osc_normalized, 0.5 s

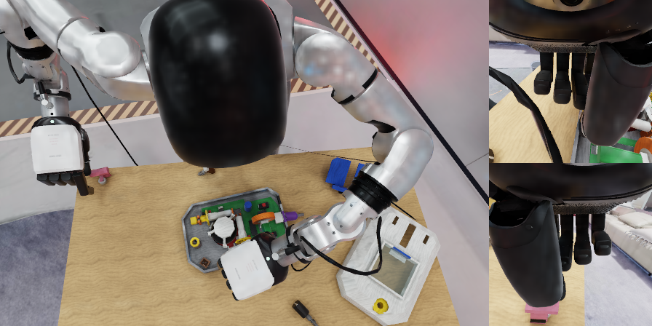R 15 -334 249, 9 -3 -100, 99 15 9, 33, tips 5 91 209, -10 171 199, -14 78 131, -32 80 122, -51 87 115. L 228 10 225, -49 6 -87, -18 97 16, 15, tips -58 -102 196, -69 -160 185, -50 -79 119, -66 -79 108, -83 -84 96. Camera 295 -6 895, -39 5 -92, 13 99 0

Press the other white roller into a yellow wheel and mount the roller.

[-0.046, -0.034, -0.025, 0.003, 0.048, -0.051, 0.24, 0.000, 0.000, 0.000, 0.000, 0.000, 0.000, 0.000, 0.000, 0.000, 0.000, 0.000, 0.000, 0.000, 0.000, 0.000, 0.004, -0.004, -0.005, 0.000, 0.000, -0.001, 1.00, 0.000, 0.000, 0.000, 0.000, 0.000, 0.000, 0.000, 0.000, 0.000, 0.000, 0.000, 0.000, 0.000, 0.000, 0.000]
